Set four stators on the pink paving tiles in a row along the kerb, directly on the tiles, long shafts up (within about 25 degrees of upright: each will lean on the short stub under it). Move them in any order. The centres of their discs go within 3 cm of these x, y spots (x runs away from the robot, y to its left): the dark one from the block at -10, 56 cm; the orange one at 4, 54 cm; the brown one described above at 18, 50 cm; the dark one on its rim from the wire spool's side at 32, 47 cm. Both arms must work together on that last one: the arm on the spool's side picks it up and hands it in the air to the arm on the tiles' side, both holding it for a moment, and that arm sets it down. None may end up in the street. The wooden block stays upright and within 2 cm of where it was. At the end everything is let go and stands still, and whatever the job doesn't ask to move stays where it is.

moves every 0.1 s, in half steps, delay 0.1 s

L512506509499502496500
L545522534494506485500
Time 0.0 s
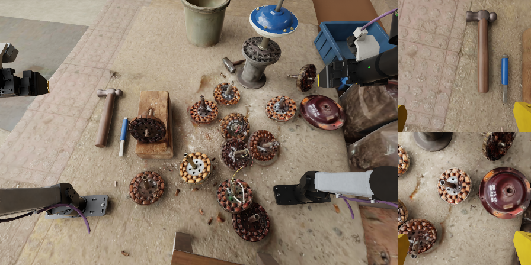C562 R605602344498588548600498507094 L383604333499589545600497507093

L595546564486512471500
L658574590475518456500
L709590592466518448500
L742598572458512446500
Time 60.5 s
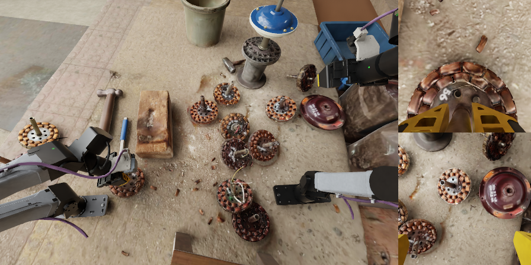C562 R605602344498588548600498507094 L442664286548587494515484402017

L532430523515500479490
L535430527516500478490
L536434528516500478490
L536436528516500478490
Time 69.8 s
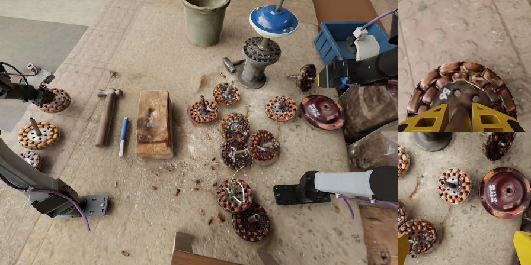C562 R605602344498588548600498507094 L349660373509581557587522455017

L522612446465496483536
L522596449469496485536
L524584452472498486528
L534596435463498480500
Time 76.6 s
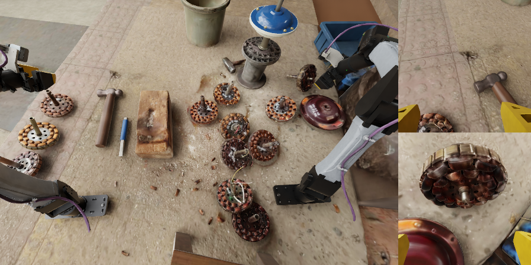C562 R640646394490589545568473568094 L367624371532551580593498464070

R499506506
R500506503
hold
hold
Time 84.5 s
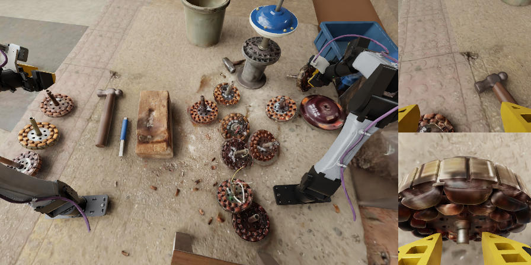C562 R637661403482585550556467576033 L367624371532551580593499464070

R508516507
R508514507
R506512505
R505506504
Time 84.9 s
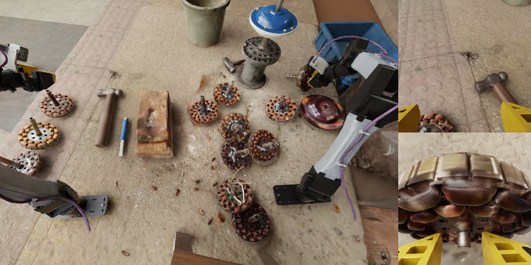C562 R638662403482585550557468576033 L367624371532551580593499464070

R505504504
R505506504
R504504502
R502504503
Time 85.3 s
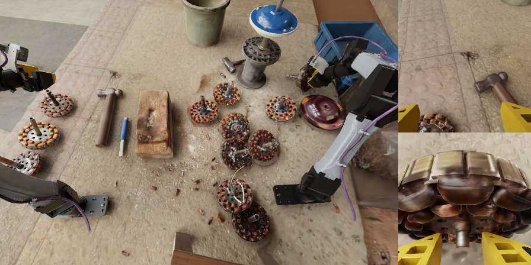C562 R638662403483585550558468575033 L367624371532551580593499464070

hold
hold
hold
hold
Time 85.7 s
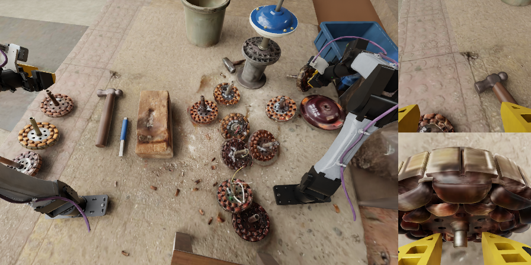C562 R639662404484585550558467575033 L367624371532551580593499464070

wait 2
R499504498
R500504500
R500506500
R500504500
R500504500500498500468
R499504498500498500468
R498502501501498502487
R500500503503498500489
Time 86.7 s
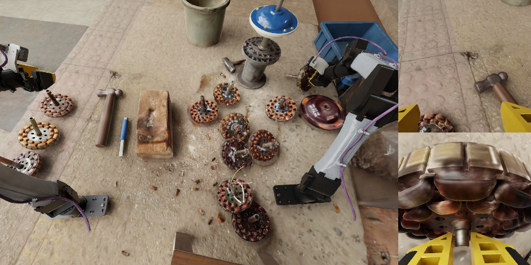C562 R639663404484585549558468575012 L367624371532551580593499464070

R500500503503498500489
R500500503503498500489
R500500503
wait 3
R500496503
R500490503
R500472503
R500456503
R498434501
R498412501
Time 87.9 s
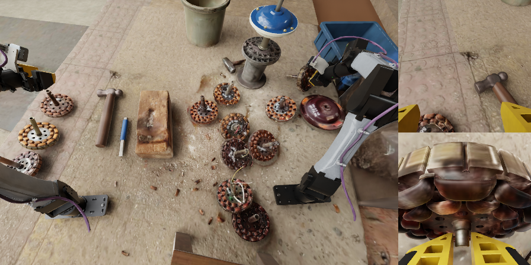C562 R639663404483586548558470575012 L367624371532551580593499464070

R497392500506498498490
R496370498509498498490
R492350496513498498490
R493354500519498499490
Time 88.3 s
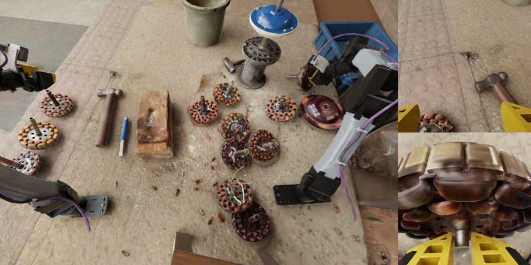C562 R639661401483590540560477577012 L367624371532551580593499464070

R493358510526496498490
R494360522533496498490
R495360526535494497490
R495360526535494497490
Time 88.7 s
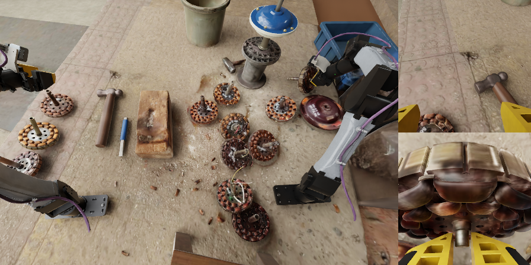C562 R639661400483591538560480577012 L367624371532551580593499464070

R495360526535494497490
R491340529538496497490
R493344535542496496490
R496352538544496495490
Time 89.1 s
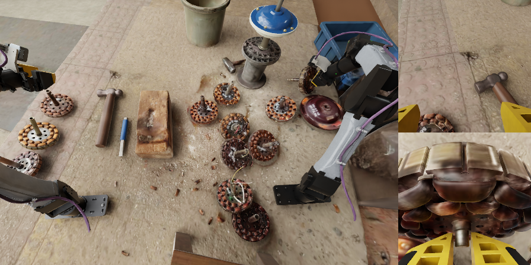C562 R638658399482592536560482577012 L367624371532551580593499464070

R491340539548498497490
R490342537546498498490
R492344536545498497490
R492344536545498497490
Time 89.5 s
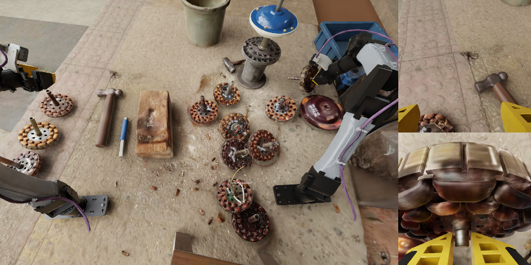C562 R638658399482592536561482577012 L367624371532551580593499464070

R489346536545498497490
R491348534545498497490
R491350534545498497490
R489352533545496497490
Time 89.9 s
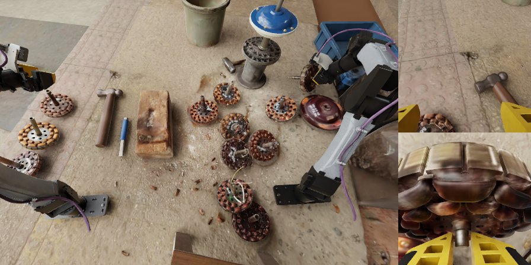C562 R638657399482591537562482577012 L367624371532551580593499464070

R491354532544496495490
R488340531545498497490
R486340528543502498490
R484350522540504500490
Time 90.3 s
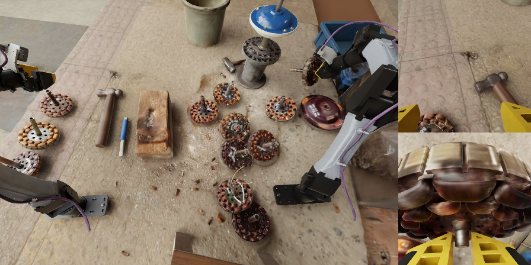C562 R637645403481586547562473574012 L367624371532551580593499464070

R480366517537506503490
R482384516535508504490
R483392517534508505490
R484394519536510505490
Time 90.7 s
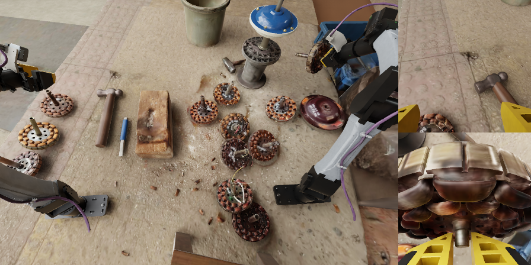C562 R633629404480579558566468568012 L367624371532551580593499464070

R483392520539508506490
R483390520542508506490
R481390519545508507490
R480392520545506507490
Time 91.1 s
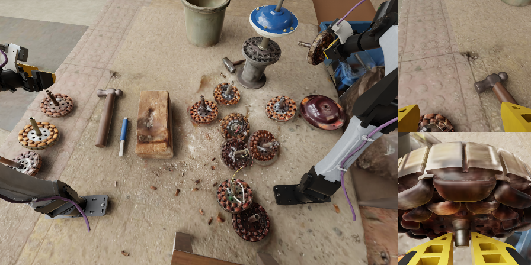C562 R629619404478572566571466561012 L367624371532551580593499464070

R481394521545506507490
R481394524548504507490
R482392523549504506490
R484388522551504505490
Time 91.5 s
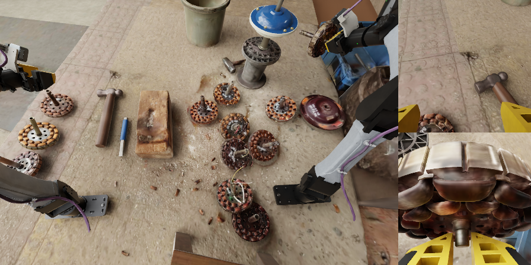C562 R625611403475565572576467556012 L367624371532551580593499464070

R483384520552504506490
R483376520556502506490
R480372517558502504490
R479368515560500503490
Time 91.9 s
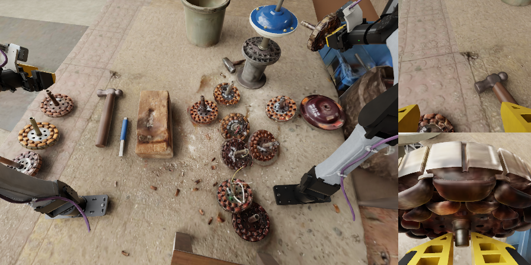C562 R621605402472557577579469552012 L367624371532551580593499464070

R478366514560500503490
R478366511562498504490
R479366508562498504490
R479366505564498502490
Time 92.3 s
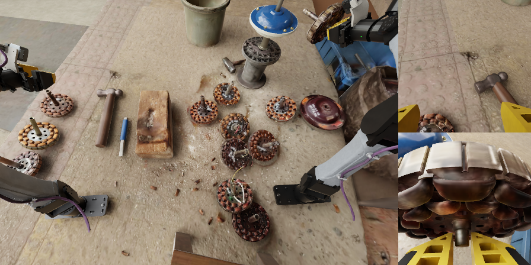C562 R616596400467547582582472550012 L367624371532551580593499464070

R480366503564498502490
R480364500566498501490
R478362494566498501490
R478362491567498500490
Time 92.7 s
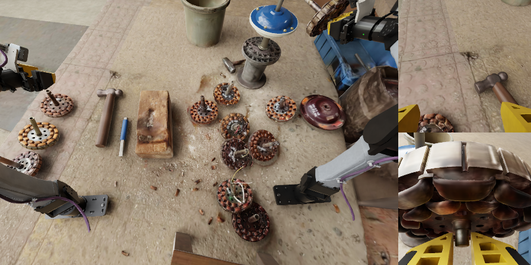C562 R610588396460535585584475549012 L367624371532551580593499464070

R478362487567498500490
R477362482567498500490
R481368481566498498490
R487376482565500497490
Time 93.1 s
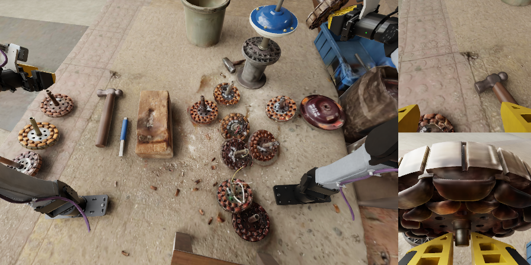C562 R604580392454524586583478551012 L367624371532551580593499464070

R497390490561504495490
R505402496556508491490
R515418507550512490490
R522430513546516488490
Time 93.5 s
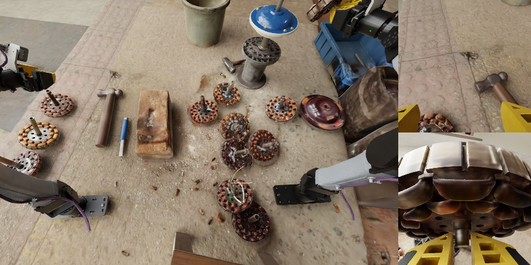C562 R600573388448514584581477554012 L367624371532551580593499464070

R529440519542520486490
R530444520540522487490
R530446520539522486490
R533446521539522486490
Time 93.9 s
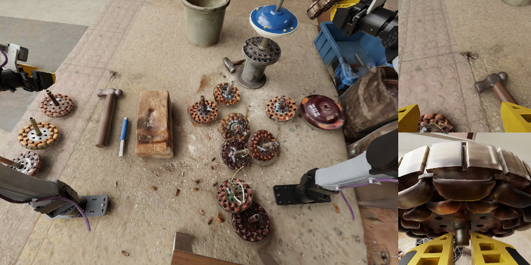C562 R599573388447513584581477554012 L367624371532551580593499464070

R531444519539522486490
R531438519539522486490
R529432516539520486490
R525428514539516486490
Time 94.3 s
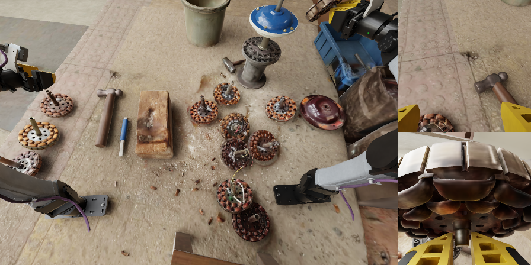C562 R601575390451513586583475550012 L367624371532551580593499464070

R519428509538512487490
R513432508536508488490
R509434506534506489490
R506436505534504489490
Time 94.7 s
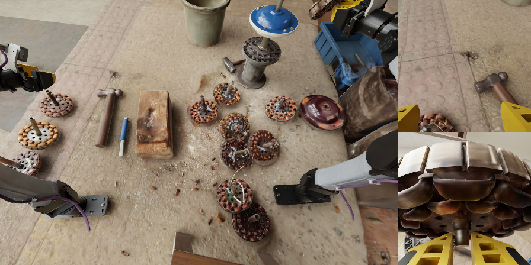C562 R602574390455512588584474547012 L367624371532551580593499464070

R502436503534502489490
R501436502534500489490
R501436502534498489490
R500436503534498489490
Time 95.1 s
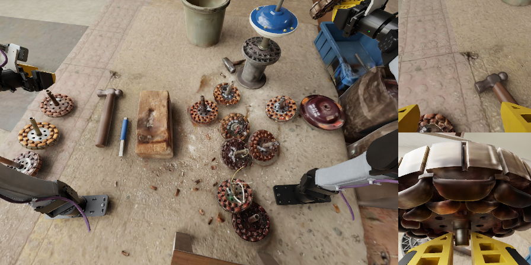C562 R603574390456512589585474546012 L367624371532551580593499464070

R489434506536496491490
R459432518536486495490
R413426534541474502490
R354424551543458511490
R296426561544440520490
R250436563543428528490
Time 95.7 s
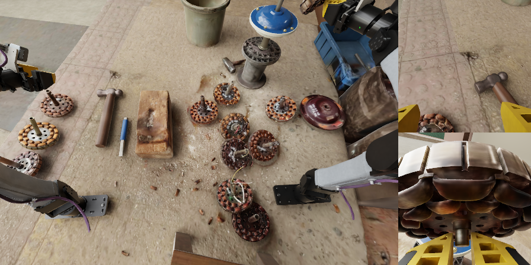C562 R580570394439503579576476560012 L367624371532551580593499464070

R219448544539420536490
R200458505533414541490
R295452492532440533490
R296446457532440536490
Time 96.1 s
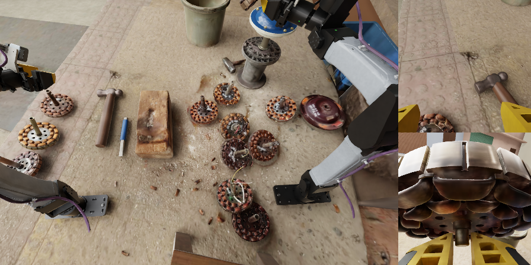C562 R532575394411493545546488588012 L367624371532551580593499464070

R287440421534436542490
R268438395532434551490
R261458361528430551490
R332472388521450539490
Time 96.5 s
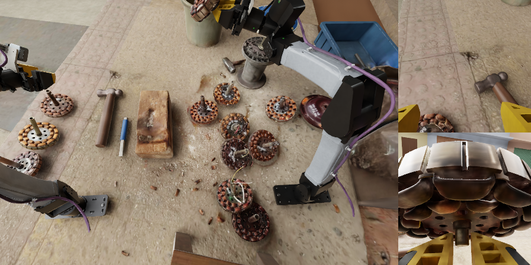C562 R496574376403477508511489599012 L367624371532551580593499464070

R360488382513452535490
R392492401508464534490
R419488441503480538490
R441490481495498534490
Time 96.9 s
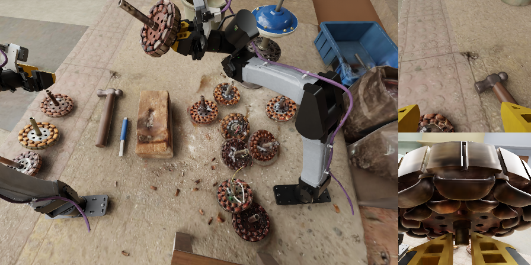C562 R477575349408472472476481595012 L367624371532551580593499464070

R465494521490510527490
R479498553484522522490
R486500575479530518490
R483504587472534516490
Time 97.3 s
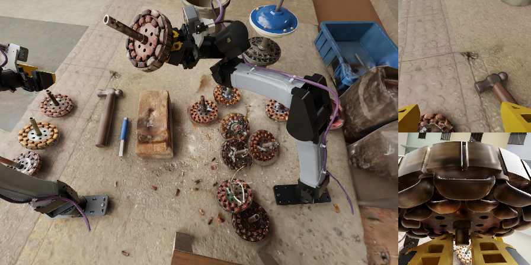C562 R476573342413470462470473591012 L367624371532551580593499464070

R479510593468534514490
R477512594467534512490
R476512592467534512490
R477510587466534511490
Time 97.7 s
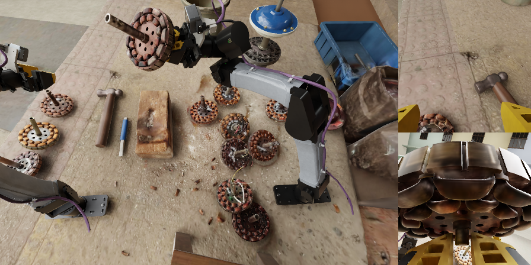C562 R476574344413470462470472591012 L367624371532551580593499464070

R481500576467532512490
R489482563473530515490
R497466550480528517490
R505456536489526518490
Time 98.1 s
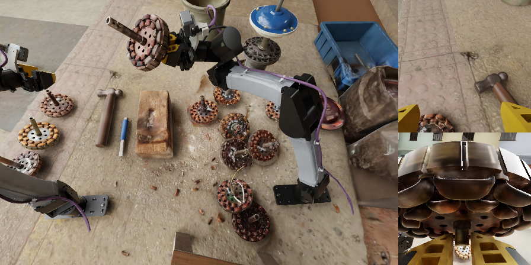C562 R472580351409468472475485596012 L367624371532551580593499464070

R507454527494522519490
R509460518497518517490
R508464511501512514490
R510470503503508510490
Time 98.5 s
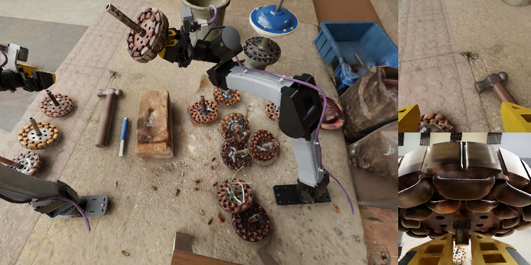C562 R472578354409464480483488598012 L367624371532551580593499464070

R508474494506504508490
R507478490506500505490
R508480487508498504490
R507482485508498504490
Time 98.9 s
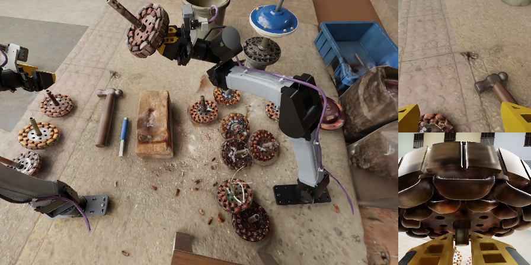C562 R472578356409462483486489598012 L367624371532551580593499464070

R507482485508498504490
R508482487508498504490 L511490504502504499500
R508482487508498504490 L542464516506516498500
R508484487508498504490 L589424529514532495500
R508484487508498504490 L645382535520552490500
R508484487508498504490 L695354522523572483500
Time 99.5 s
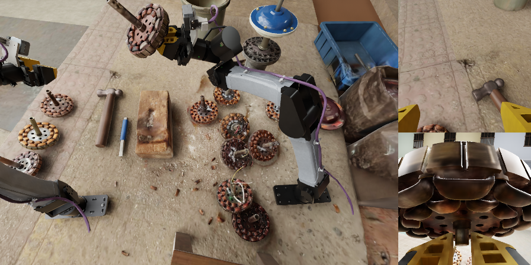C562 R472578356409462483486489598012 L380609377543543579586505450070

R509484488508498504490 L730342494521584477500
R506484488507498502490 L745338461518592474500
R506484488505498504490 L745346421514596472500
R506484488505498504490 L727356390510596473500
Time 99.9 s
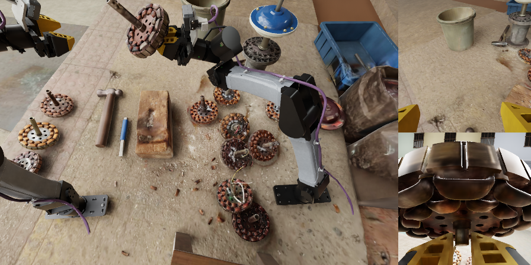C562 R472578355409463482486488598012 L419578374578526557555514418070

R508484491505498504490 L697374369504592475500
R508484491505498504490 L657398366501582477500
R507484492505500504490 L615430380493566480500
R507484492 L570466413488546487500
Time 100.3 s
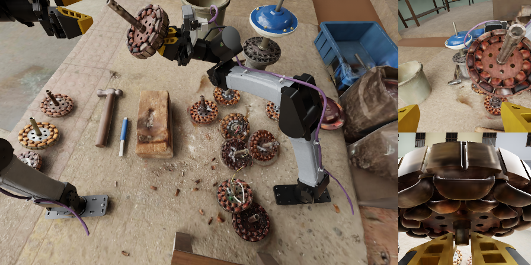C562 R472578355409463481485487598012 L444559357595515526523521405070

R505484494 L533492453484528492500
R506486495 L512508479484516495500
R505490496 L502518493483510497500
R503496500 L503522498483506497500
